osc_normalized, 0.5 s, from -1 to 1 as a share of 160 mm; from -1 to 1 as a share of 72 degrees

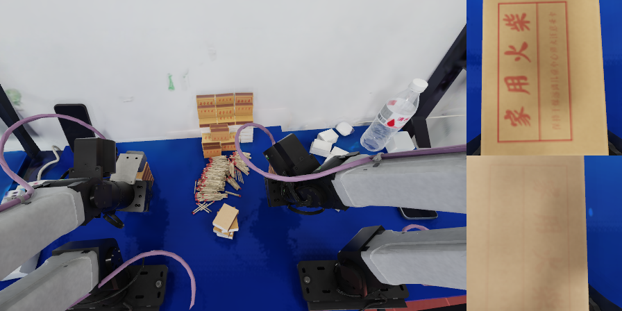R 211 -129 18, 49 3 -87, 11 -99 2, 51. L 204 227 22, 50 -5 -86, -10 -100 1, 51. Camera -86 7 546, 61 -2 -79, -3 -100 1

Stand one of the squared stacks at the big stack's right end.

[0.002, -0.002, -0.026, 0.000, -0.001, 0.002, -0.13, -0.002, 0.000, -0.024, 0.000, 0.002, 0.000, -0.13]
